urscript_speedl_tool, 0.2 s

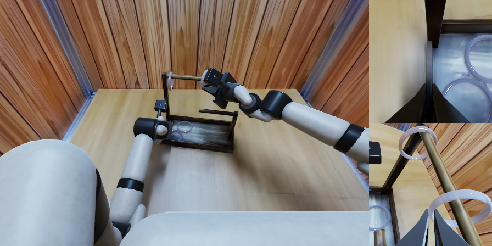R 72 376 534, -68 31 66, 41 -59 70, 6. L -90 571 513, 10 75 66, 99 0 -16, 7. Base. Camera 605, 0 72 69, 100 0 0

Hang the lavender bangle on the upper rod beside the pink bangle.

speedl(in_tool([0.090, -0.020, 0.099, -0.09, 0.36, -0.01]), a=5) # right
rq_move(255) # right
speedl(in_tool([0.000, 0.000, 0.000, 0.00, 0.00, 0.00]), a=5) # left
rq_move(255) # left
set_base([0.000, 0.000, 0.00])
